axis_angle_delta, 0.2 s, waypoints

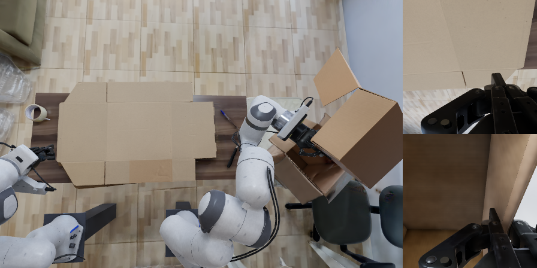R 330 -815 502, -69 -62 38, -72 57 -39, 10. L 384 226 326, 43 -11 -89, 13 99 -6, 0. Camera 293 -276 1250, 15 -10 -98, -2 -99 10

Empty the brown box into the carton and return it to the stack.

right position: -0.1 0.0 -0.2; rotation: 0.98 0.02 0.19 0.4; gripper: 0.0
left position: 0.0 0.0 0.0; rotation: -0.06 0.34 -0.94 0.3
